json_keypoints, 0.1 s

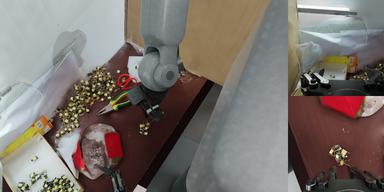R 247 -87 53, 2 5 -100, 89 -45 0, 25. L 292 191 218, 94 -15 -31, -16 -99 -2, 89. Camera 122 195 842, 21 -40 -89, -89 -46 0
{"right": {"points": [244.2, -93.4, 172.7, 226.9, -77.0, 53.0, 267.4, -97.2, 52.9]}, "left": {"points": [179.6, 209.0, 254.7, 283.8, 137.4, 217.1, 301.1, 245.4, 218.9]}}

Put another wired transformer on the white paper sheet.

{"right": {"points": [244.4, -93.3, 163.8, 227.7, -77.2, 44.0, 267.2, -96.9, 44.0]}, "left": {"points": [179.5, 208.9, 254.5, 283.8, 137.4, 217.0, 301.1, 245.4, 218.8]}}
